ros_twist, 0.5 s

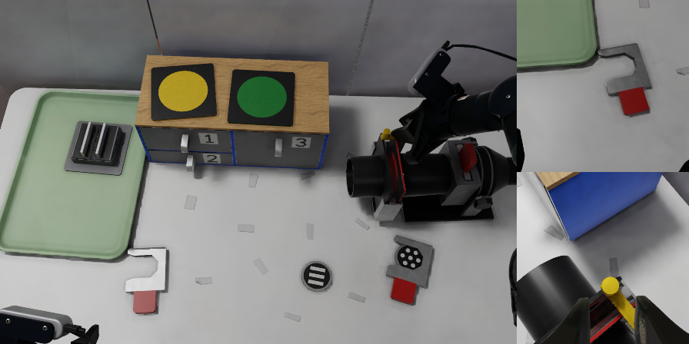R 451 -238 198, 32 47 -82, 83 -56 0, 25. L 100 274 222, 67 -15 -72, -15 -99 7, 100. Camera -17 -7 956, 44 1 -90, 3 -100 0

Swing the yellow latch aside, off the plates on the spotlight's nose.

right_twist: {linear: {x: 0.017, y: 0.023, z: -0.049}, angular: {x: 0.00, y: 0.00, z: 0.00}}
right_gripper: {position: 0.023}
left_twist: {linear: {x: 0.000, y: 0.000, z: 0.000}, angular: {x: 0.00, y: 0.00, z: 0.00}}
left_gripper: {position: 0.100}
